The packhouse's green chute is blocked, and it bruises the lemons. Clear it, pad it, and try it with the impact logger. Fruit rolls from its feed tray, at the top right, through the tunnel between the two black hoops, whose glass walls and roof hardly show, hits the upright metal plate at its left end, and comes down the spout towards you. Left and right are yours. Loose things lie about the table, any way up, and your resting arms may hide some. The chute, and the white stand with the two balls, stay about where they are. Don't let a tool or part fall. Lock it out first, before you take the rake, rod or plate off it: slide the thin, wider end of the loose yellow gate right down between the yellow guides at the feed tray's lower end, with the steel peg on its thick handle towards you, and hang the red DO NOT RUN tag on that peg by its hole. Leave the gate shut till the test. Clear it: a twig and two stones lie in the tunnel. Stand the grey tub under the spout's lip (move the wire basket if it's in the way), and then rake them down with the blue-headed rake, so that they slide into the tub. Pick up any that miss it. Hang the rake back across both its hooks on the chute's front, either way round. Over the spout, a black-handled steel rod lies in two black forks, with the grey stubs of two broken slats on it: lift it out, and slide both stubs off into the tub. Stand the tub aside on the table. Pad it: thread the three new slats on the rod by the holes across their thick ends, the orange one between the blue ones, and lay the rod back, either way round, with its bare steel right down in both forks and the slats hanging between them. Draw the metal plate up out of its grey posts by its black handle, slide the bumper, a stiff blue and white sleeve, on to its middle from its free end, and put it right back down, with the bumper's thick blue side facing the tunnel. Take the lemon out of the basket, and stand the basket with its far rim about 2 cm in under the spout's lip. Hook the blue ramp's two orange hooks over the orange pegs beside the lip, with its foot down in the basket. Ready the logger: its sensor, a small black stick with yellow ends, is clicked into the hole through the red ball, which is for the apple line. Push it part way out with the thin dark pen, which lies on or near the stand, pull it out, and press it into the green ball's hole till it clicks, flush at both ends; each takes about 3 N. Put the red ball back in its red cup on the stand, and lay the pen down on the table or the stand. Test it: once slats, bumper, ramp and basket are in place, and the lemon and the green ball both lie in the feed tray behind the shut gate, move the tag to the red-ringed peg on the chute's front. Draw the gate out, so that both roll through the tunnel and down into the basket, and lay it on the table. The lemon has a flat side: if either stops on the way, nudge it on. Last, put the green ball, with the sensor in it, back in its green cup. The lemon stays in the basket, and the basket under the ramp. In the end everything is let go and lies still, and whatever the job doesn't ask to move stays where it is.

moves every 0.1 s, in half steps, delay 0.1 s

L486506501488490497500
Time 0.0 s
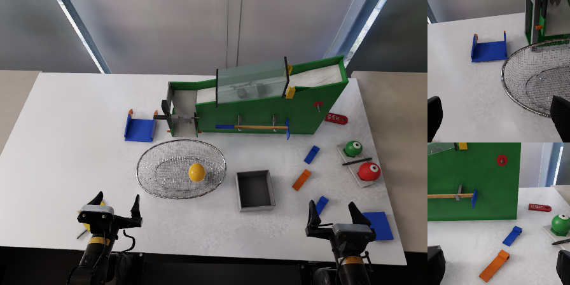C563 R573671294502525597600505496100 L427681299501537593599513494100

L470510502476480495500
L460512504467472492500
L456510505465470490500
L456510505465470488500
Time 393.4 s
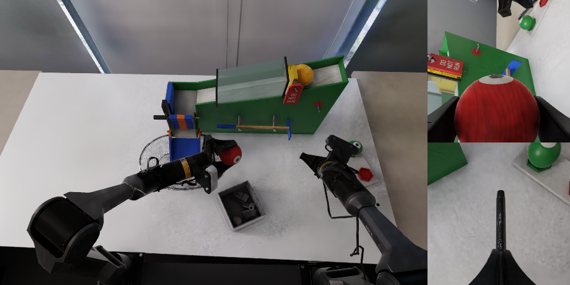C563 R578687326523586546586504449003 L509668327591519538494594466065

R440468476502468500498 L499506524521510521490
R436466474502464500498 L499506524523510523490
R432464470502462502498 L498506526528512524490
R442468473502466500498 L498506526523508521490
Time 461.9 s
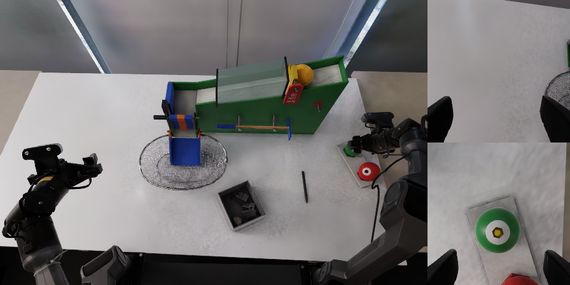C563 R619698348502595531600499498076 L406654317486564576599502516081

hold
hold
hold
R501524510
R499544520
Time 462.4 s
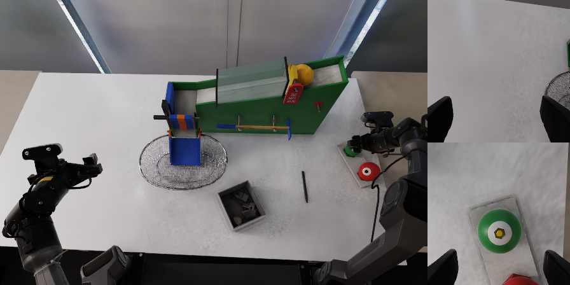C563 R619698349502595530600499498076 L406654317486564576599502516081

R501548522
R503544524
R505536522
R505532520506500496500
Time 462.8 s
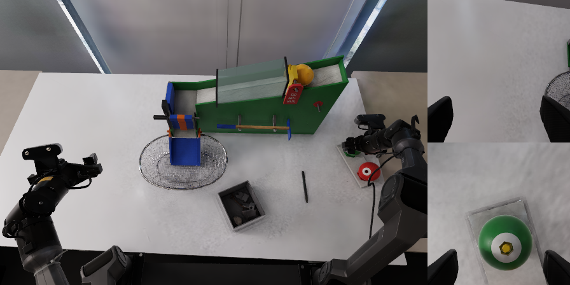C563 R618707351500596529600500499076 L406654317486564576599502516081

R507526518506500496500
R507518514
R504518508
R502518508
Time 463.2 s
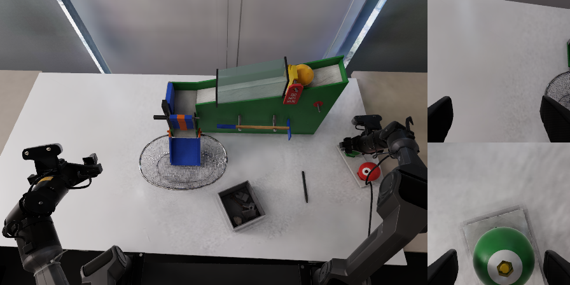C563 R619710353502595531600499499076 L406654317486564576599502516081

R504518508
R504520508
R505518510
R504512508
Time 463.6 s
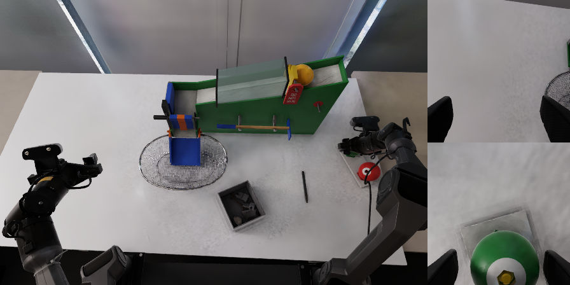C563 R619713354501595530600499499076 L406654317486564576599502516081

R504506508
R504500506
R504500506
R504500506502502498468
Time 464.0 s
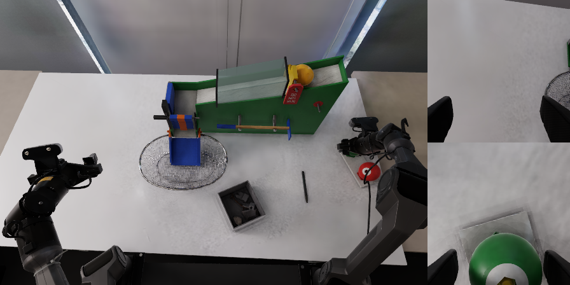C563 R618714354501595530600499499076 L406654317486564576599502516081

R504500506502502498468
R504500504502502500482
R502500502502502500490
R502500502502502500490
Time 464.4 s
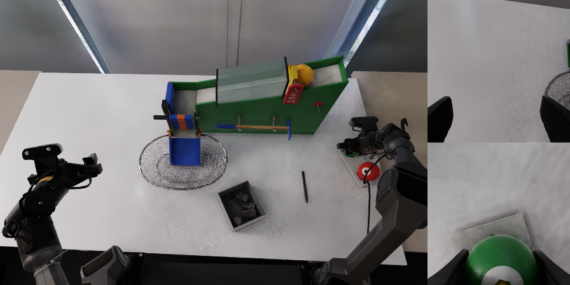C563 R619714354502595531600499499055 L406654317486564576599502516081

R502500502500502500490
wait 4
R502470500
R504440498
R502416494
R498400492
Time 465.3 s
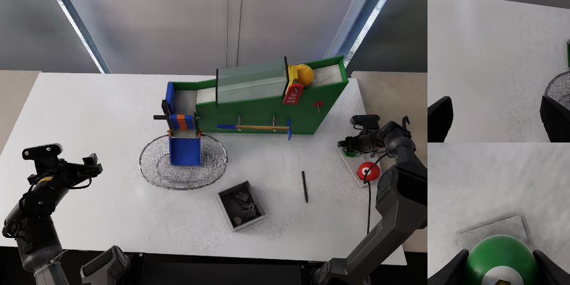C563 R619709355501595531600499498055 L406654317486564576599502516081

R492380504510494493490
R487370515517490487490
R478360527527486482490
R472354536533484478490
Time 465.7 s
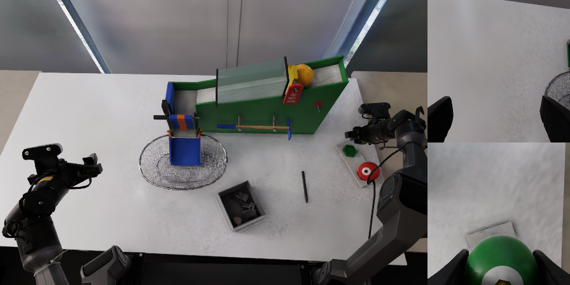C563 R618691358505592539600494500055 L406654317486564576599502516081

R466350534537484476490
R466346534540482474490
R465344526542482473490
R463342520542484473490
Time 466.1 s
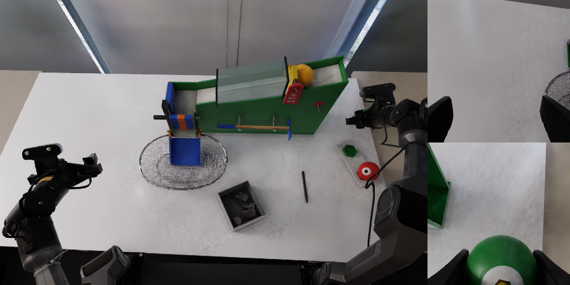C563 R612670365511582557598482507055 L406654317486564576599502516081

R459344514543484475490
R455344511543486475490
R445348513543488479490
R435350514547490483490
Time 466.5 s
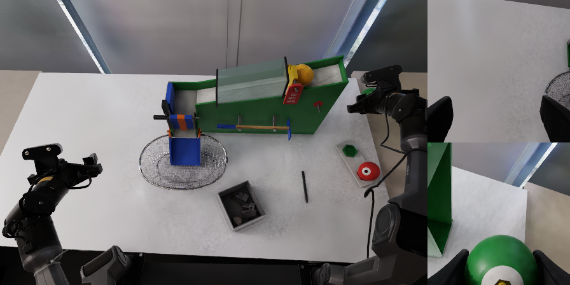C563 R605648368514566574595470509055 L406654317486564576599502516081

R429382524544492493490
R430412530538496502490
R436440532531498508490
R455460521520500507490
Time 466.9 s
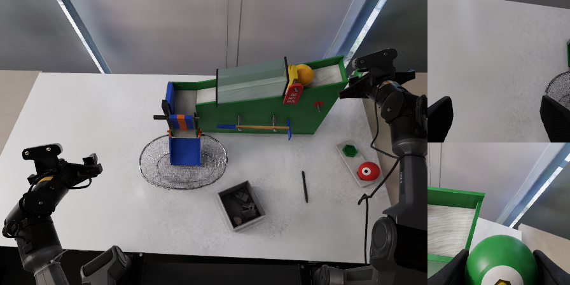C563 R593633374512549586594468506055 L406654317486564576599502516081

R463474518516500507490
R469486518515500509490
R469492518513500509490
R473498516508500508490
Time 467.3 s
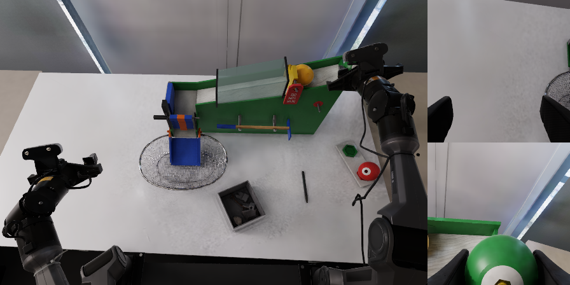C563 R587630378509543590596472503055 L406654317486564576599502516081

R477500513506500508490
R483500509506500504490
R486498507506500504490
R486496507
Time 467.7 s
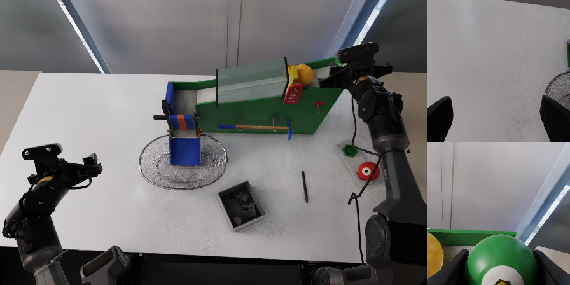C563 R582631381507540591597476503055 L406654317486564576599502516081

R486498507504498504490
R486498507
R490494503
R494490500
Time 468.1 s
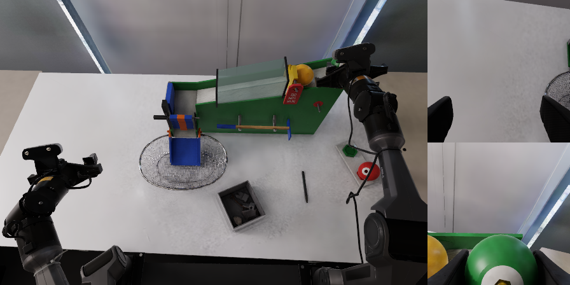C563 R581632382506541591597478504055 L406654317486564576599502516081

R498488498
R500488498
R502488498
R502488498
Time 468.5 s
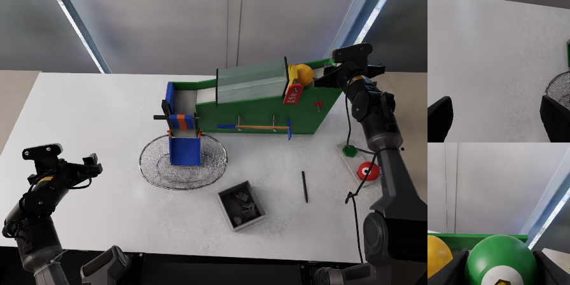C563 R580632382505540591597478504055 L406654317486564576599502516081

R500488498
R500490498
R500492498
R500492498
R500494498
R500494498
R500494498
R500494498
R500496498
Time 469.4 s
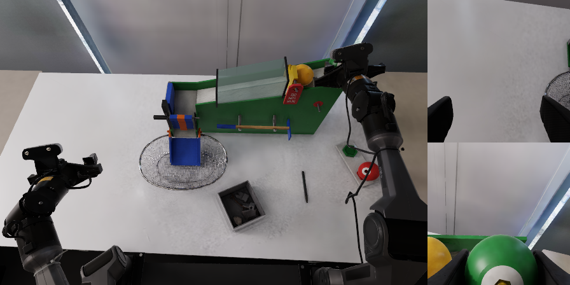C563 R580632382506540592597478504055 L406654317486564576599502516081

hold
hold
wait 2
R503512512502502500490
R503520520
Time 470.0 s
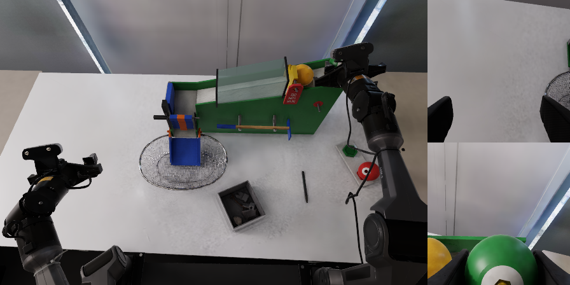C563 R580631382506539592597477503055 L406654317486564576599502516081

R506528526
R506538526
R503538522
R501534518
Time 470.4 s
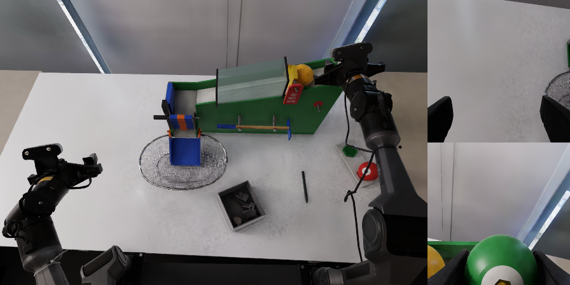C563 R581633385507537593597477502055 L406654317486564576599502516081

R501530514
R501532514
R501534512
R501538512
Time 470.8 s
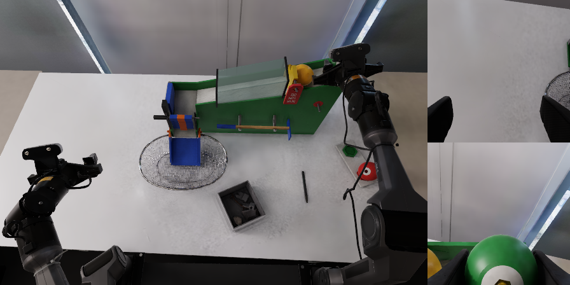C563 R581634386507536593597477501055 L406654317486564576599502516081

R501536510
R500532508
R500528504496500502514
R500526504496500502512
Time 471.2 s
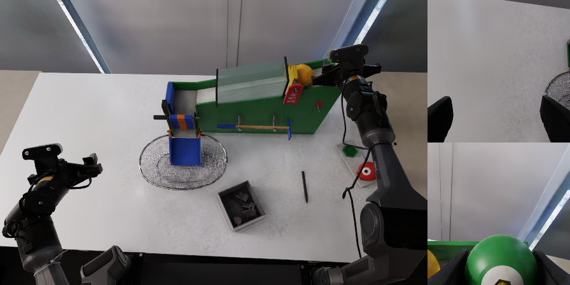C563 R581635387507535593597477501063 L406654317486564576599502516081

R500526504496500502507
R500528502494500500500
R500526502494500500500
R502524500
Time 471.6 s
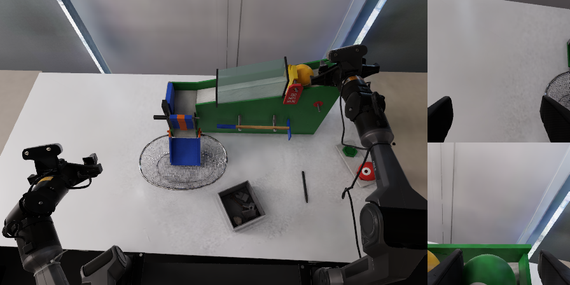C563 R580636387506535594598478502066 L406654317486564576599502516081

R504520500
R506518500
R508516500
R506516500
R506514500
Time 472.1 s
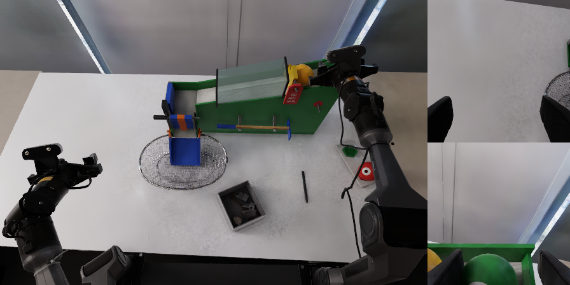C563 R580636387506535593598479502066 L406654317486564576599501516081

R506512500
R506512500
R506512500
R506510500
R506510500
R506510500
R504510500
R504508500
R504508498
R504508498
R504508500
R504508500
R504506498
R504506498
R504506500
R504506500
R504506500
R504506498
R504506498
R504496470
R503486442
R504484440
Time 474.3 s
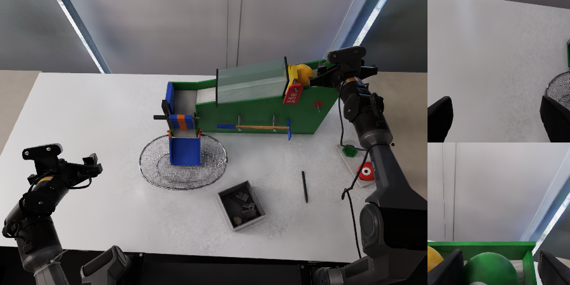C563 R579637384506536593598479502067 L406654317486564576599501516081

R496482430500500500489
R485478423500502502489
R479476415502502504494
R459460418509502510500
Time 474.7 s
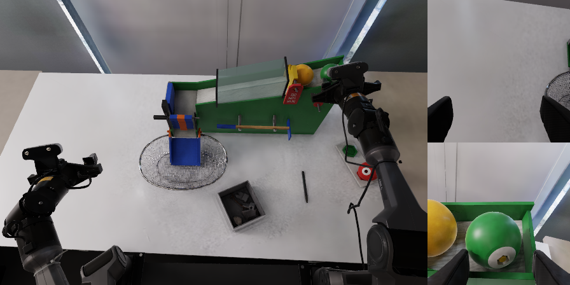C563 R581642372508544590597477503056 L406654317486564576599501516081

R441456421511500515500
R429450424513498515500
R435432452519496513500
R424432466519498517500
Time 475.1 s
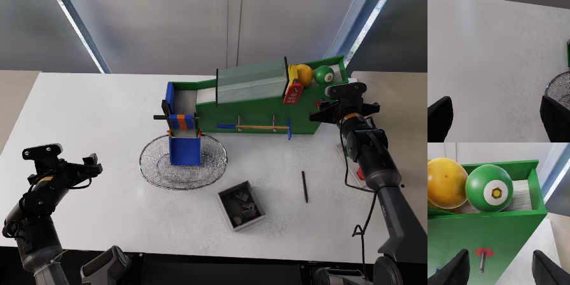C563 R576647359509550586598482500056 L406654317486564576599501516081

R406438472515498521500
R396446470514500525500
R412442477515498521500
R419442483517498521500
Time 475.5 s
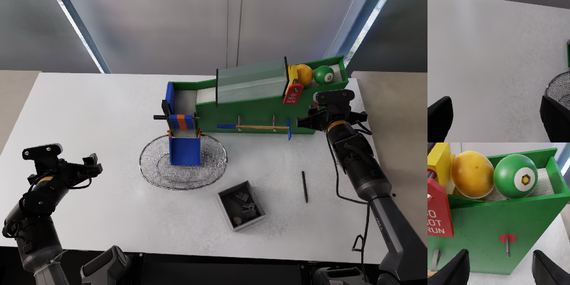C563 R567649355509553584599488497056 L406654317486564576599501516081

R423442487517496521500
R425442488515496521500
R427442490515494521500
R433440492515494519500
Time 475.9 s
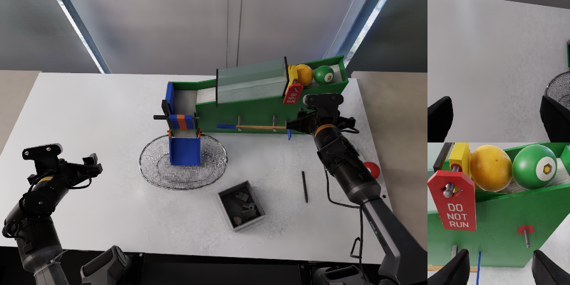C563 R562650353510556583599492494056 L406654317486564576599501516081

R438438496517492517500
R442436497517492517500
R442436499519492517500
R442436501517492517500
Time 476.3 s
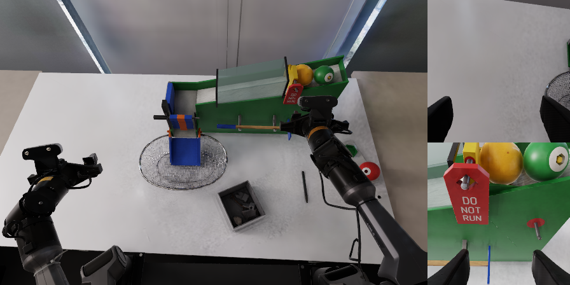C563 R558651352509557582600495493056 L406654317486564576599501516081

R442438501517492517500
R448438501517492515500
R452438503519492515500
R456436503519492513500
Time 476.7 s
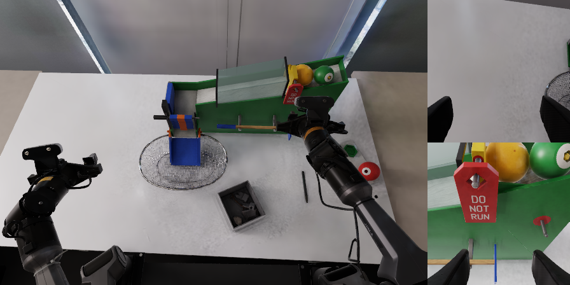C563 R557651352509557582600496492056 L406654317486564576599501516081

R456436503519490513500
R456438503519490513500
R458438503519490513500
R464444502517492511500
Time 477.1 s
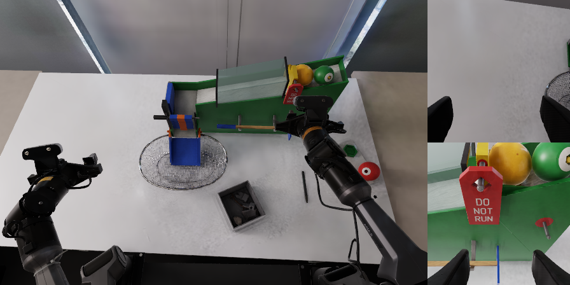C563 R554649352507556583600498493056 L406654317486564576599501516081

R476456501512494507500
R486472501508496506500
R496486500
R498496498
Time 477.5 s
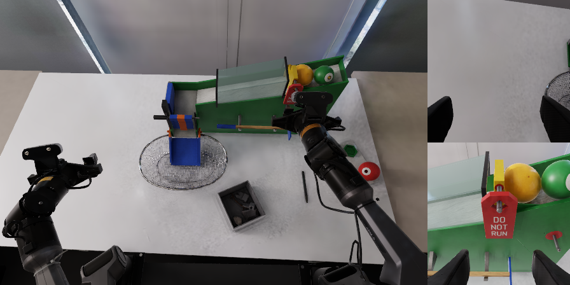C563 R551643353503551586600502496056 L406654317486564576599501516081

hold
hold
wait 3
R503514524500500498500
R505524544502502498500
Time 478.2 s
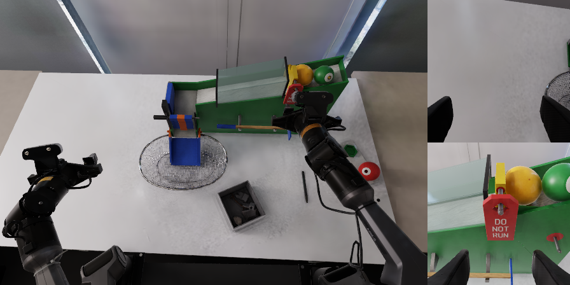C563 R551643354502550586600502496056 L406654317486564576599501516081

R503526548
R507528548502502498500
R509524544
R509522542502502496500
